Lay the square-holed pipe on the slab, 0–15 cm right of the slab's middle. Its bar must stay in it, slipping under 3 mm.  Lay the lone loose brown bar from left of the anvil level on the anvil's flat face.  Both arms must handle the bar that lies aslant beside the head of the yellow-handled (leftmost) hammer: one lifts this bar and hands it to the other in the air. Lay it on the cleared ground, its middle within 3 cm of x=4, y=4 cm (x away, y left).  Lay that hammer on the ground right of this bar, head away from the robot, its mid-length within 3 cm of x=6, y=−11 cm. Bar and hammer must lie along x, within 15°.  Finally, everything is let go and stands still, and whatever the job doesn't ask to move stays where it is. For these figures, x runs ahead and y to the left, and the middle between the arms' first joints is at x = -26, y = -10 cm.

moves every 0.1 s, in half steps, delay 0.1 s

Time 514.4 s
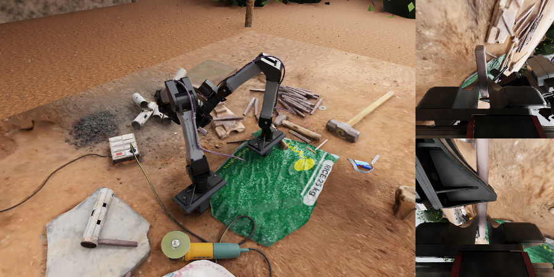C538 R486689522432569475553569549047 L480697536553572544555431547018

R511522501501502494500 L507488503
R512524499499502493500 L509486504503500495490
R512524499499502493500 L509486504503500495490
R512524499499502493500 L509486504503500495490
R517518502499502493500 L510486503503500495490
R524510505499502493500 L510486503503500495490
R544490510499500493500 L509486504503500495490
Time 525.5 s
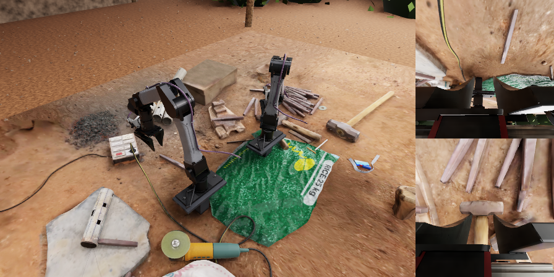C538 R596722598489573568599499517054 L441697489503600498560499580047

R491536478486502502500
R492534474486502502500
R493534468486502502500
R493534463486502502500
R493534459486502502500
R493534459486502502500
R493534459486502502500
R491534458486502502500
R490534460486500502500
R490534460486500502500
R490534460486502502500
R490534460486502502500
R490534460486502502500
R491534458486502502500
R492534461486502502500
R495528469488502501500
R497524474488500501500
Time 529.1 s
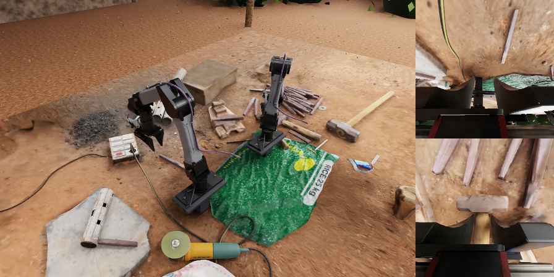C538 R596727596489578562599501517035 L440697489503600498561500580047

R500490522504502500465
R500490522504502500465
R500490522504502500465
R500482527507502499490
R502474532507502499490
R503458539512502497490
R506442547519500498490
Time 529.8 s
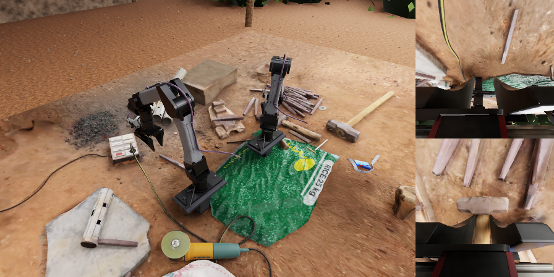C538 R596727596489578561599501516035 L440697489503600498561500580047

R507428554523500498490
R509412564529500496490
R510394571534500494490
R513378579540498495490
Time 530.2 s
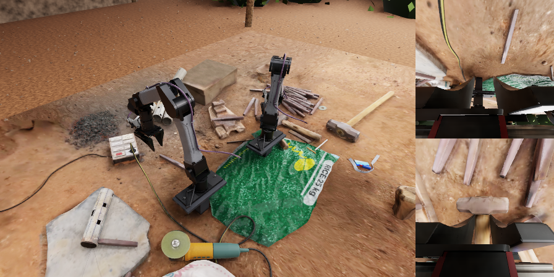C538 R595726594490580558599502515036 L440697489503600498561500580047

R512352590551496496490
R511330596559496497490
R504326626558486499490
R493328652555476500490
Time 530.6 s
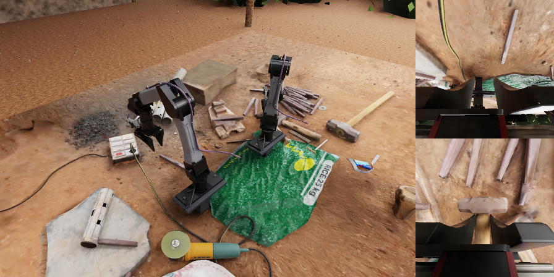C538 R596718596491577563599501514035 L440697489503600498561500580047

R481334677551466500490
R466336695552458498490
R431340689547458498490
R402344671540460499490
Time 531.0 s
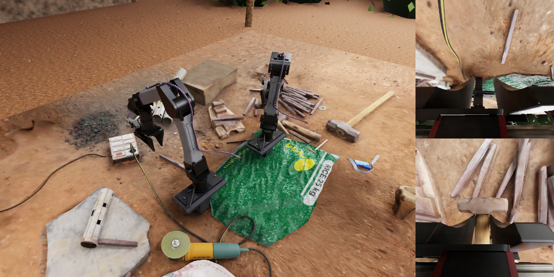C538 R593709615483573566597500525035 L440697489503600498561500580047

R374346650535462501490
R364344641534468503490
R358340629536472504490
R357334622537476507490
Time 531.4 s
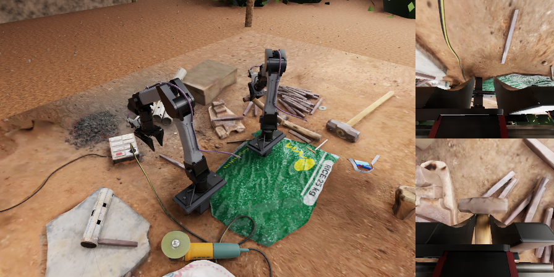C538 R572705627471577558590501543035 L440697489503600498561500580047

R349336596536478508490
R343340573537480511490
R340352537536482513490
R340362510535484515490
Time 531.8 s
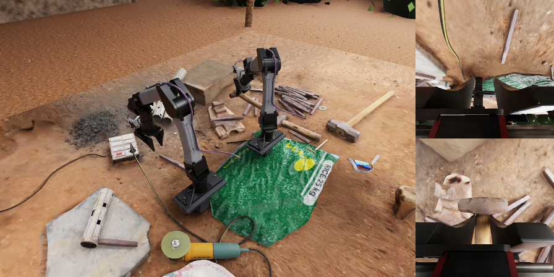C538 R549700630466578553584500554035 L440697489503600498561500580047

R346368488532486516490
R350370475532488517490
R356370462533490520490
R358370454532492522490
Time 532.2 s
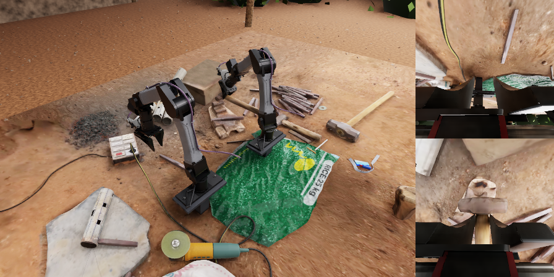C538 R526702620462580547578500563035 L440697489503600498561500580047

R358364454533492525490
R353354460535494528490
R353356460535494533490
R352364458533496533490
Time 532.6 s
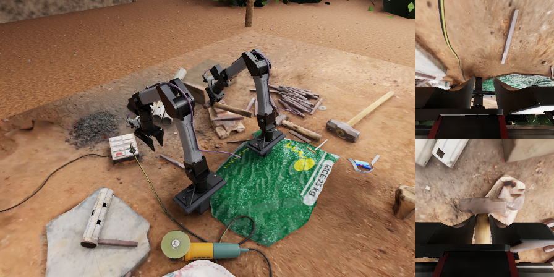C538 R507704604460581542572500569035 L440697489503600498561500580047

R354380452527500535490
R354396448522506537490
R356416449518510537490
R360438446511512536490
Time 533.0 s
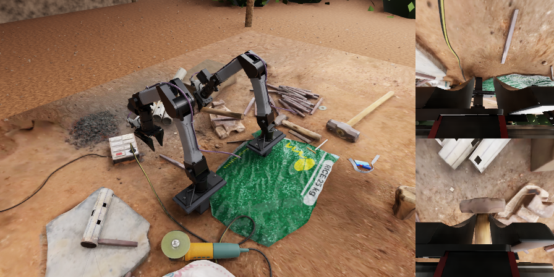C538 R487703589453578542568502573034 L440697489503600498561500580047

R361454442509514533490
R356454444508514535490
R343438449510514540490
R326422456511514547490
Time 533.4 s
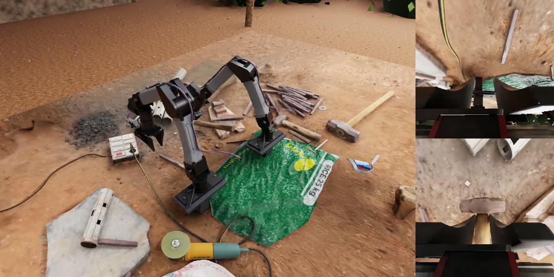C538 R476719570458583536569503573034 L440697489503600498561500580047

R329416473513516551490
R341420486512516553490
R376436509513516546490
R407454528514514540490
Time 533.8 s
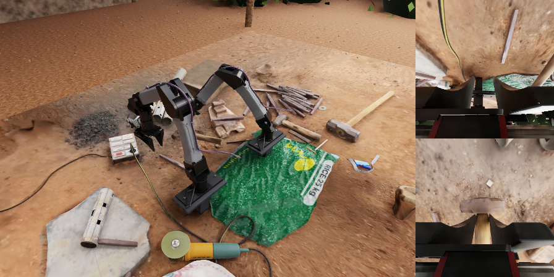C538 R462727559452580535569510571034 L440697489503600498561500580048

R424454539515514534490
R429450541515512534490
R441456536513510528490
R458472528510508520490
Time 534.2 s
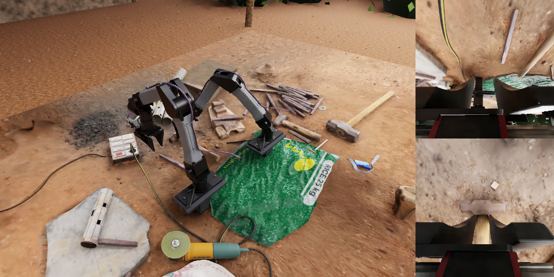C538 R459733561449577539571512570032 L440697489503600498561500580048

R482492518505506507490
R500510513504506502490
R506516512503506499490
R511522510502506496490
R509522509502506496490
R509522509502506496490
R508522511502506496526
R508522511502506496526
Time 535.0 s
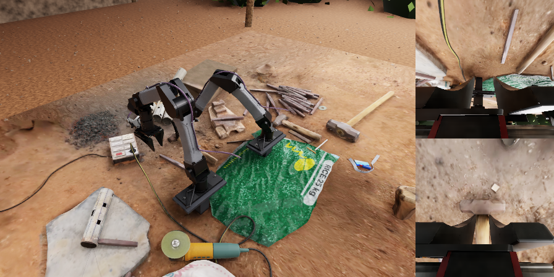C538 R459733561449576539571512570034 L440697489503600498561500580048

R508520511501506498522
R504508511
R499500511
R502502510
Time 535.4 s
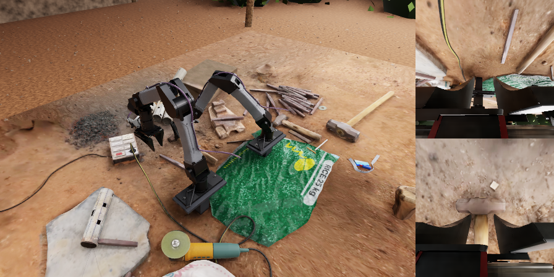C538 R460736560450577539571511569057 L440697489503600498561500580048

R503502508
R505488504
R509476500
R516442490
R524406483
R515364478505504507500
R503342479507504512500
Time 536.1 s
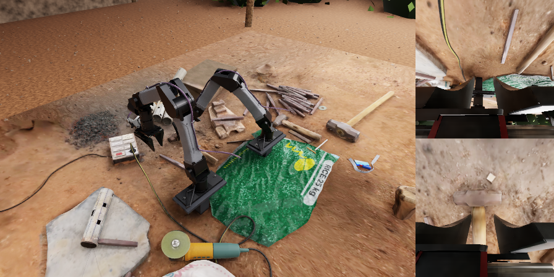C538 R465728558454580538572509568057 L440697489503600498561500580048

R501372485507504512500
R505410489505504509500
R509454495
R510474498
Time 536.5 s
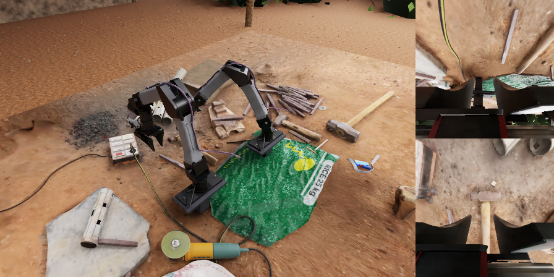C538 R464714555451578540572511568057 L440697489503600498561500580048

R504478500
R504478500
R504478500
R504478500
R504478500
R504478500
R503478499
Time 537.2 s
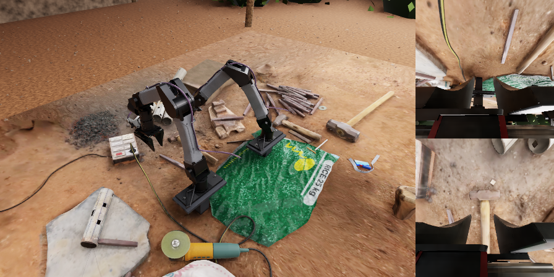C538 R465713555451578540573511568057 L440697489503600498561500580048

R500484500
R501490498
R501492498
R501492498
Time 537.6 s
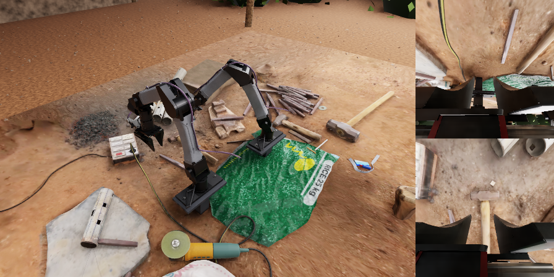C538 R465712555451577541573511567057 L440697489503600498561500580048

R501492498
R500492500
R501492498
R501492498
R501492498
R500492500
R500492500
R500494500
R500494500
R500494500
R500494500
R500492500
R501494498
R501496498
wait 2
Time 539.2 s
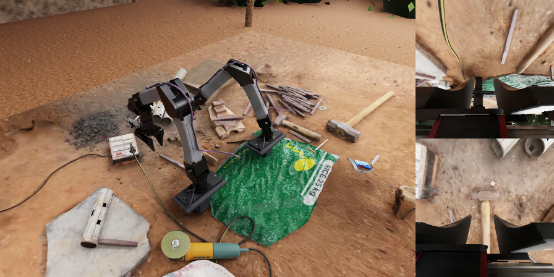C538 R465711555451577541573511567057 L440697489503600498561500580048

hold
hold
hold
hold
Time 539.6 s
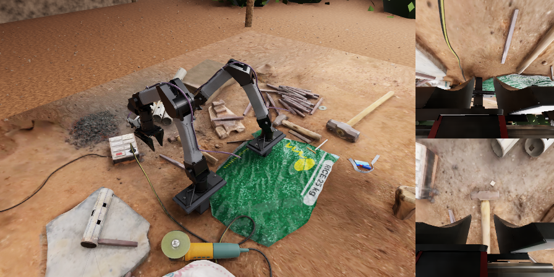C538 R465711555451577541573511567057 L440697489503600498561500580048

hold
hold
hold
hold
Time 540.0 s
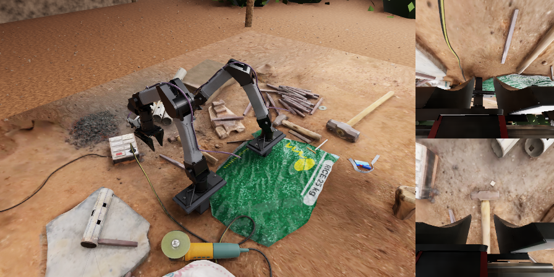C538 R465711555451577541573511567057 L440697489503600498561500580048

done
